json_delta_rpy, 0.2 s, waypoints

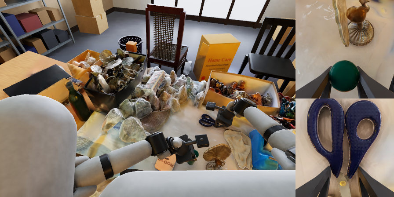R 528 -318 17, 9 18 -98, 86 -50 -1, 38. L 326 -128 79, 0 -67 -74, -100 0 0, 34. Base. Camera 65 61 695, 70 1 -72, 0 -100 -1

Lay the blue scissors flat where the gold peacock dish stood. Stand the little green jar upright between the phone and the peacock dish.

{"right": {"position": {"x": 2.7, "y": -1.6, "z": 2.0}, "rotation": {"roll": -0.2, "pitch": -0.5, "yaw": -0.1}, "grip": 0.00}, "left": {"position": {"x": -0.4, "y": -0.3, "z": -0.7}, "rotation": {"roll": 0.0, "pitch": 0.1, "yaw": -0.1}, "grip": 0.00}}
